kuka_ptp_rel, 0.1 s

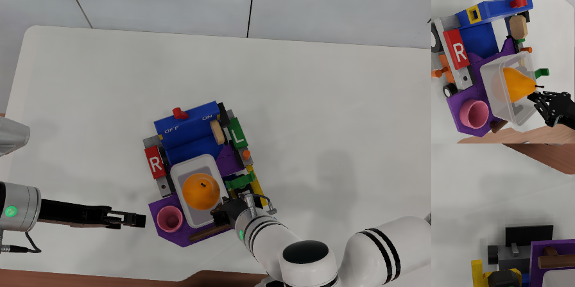R joints 64 101 -139 -123 -142 -94 85, 281 -2 181, 40 25 -88, -37 92 9, 2. L joints -15 -75 76 106 70 100 -215, 229 157 301, -2 -71 -71, -2 -71 71, 59. Camera 160 18 920, 30 1 -95, 2 -100 0

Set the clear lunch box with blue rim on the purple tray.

R: PTP_REL {A1 -0.25, A2 0.08, A3 -0.36, A4 0.14, A5 -0.29, A6 0.20, A7 -0.01}
R: GRIP(0.0)
L: GRIP(60.8)
